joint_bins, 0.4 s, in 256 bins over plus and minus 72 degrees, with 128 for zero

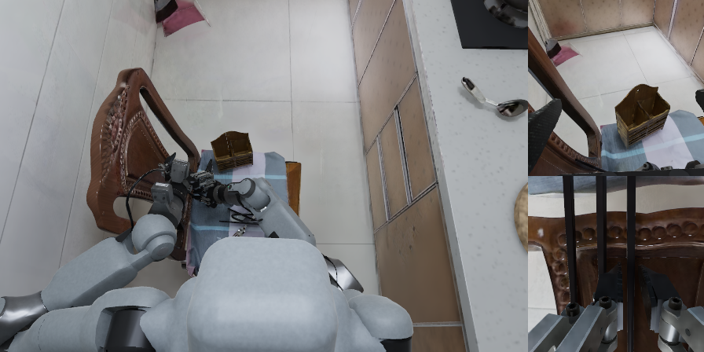R joints -43 92 -11 70 163 22 44, 437 259 128, 15 79 -59, -99 15 -4, 17. L joints 74 -23 -14 -142 -71 20 -47, 452 213 417, 88 -11 -46, -13 -99 -1, 100. Camera 4 -3 1379, 38 1 -92, 5 -100 1

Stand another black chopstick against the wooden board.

127 124 129 134 129 129 130 45 128 128 128 128 128 128 128 255
